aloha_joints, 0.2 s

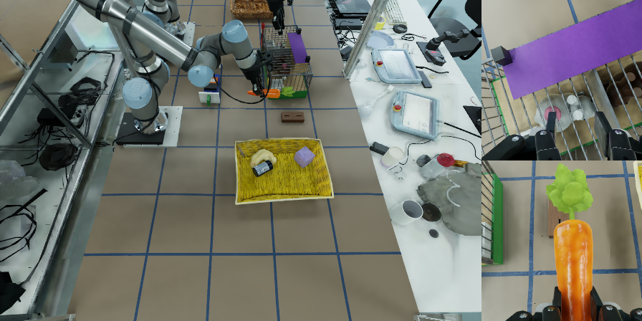R joints 77 -94 126 -145 -85 -12, 518 -329 196, 39 1 -92, 0 -100 -1, 28. L joints -107 -109 -93 -48 93 2, 630 70 231, 34 -5 -94, -29 -95 -6, 40. Camera 428 -1120 979, 0 50 -87, 100 0 0
[-1.860, -1.910, -1.616, -0.831, 1.625, 0.032, 0.46, 1.344, -1.639, 2.201, -2.534, -1.481, -0.208, 0.32]

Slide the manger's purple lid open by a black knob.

[-1.768, -1.996, -1.526, -0.768, 1.662, -0.186, 0.46, 1.440, -1.464, 1.972, -2.425, -1.283, -0.636, 0.00]
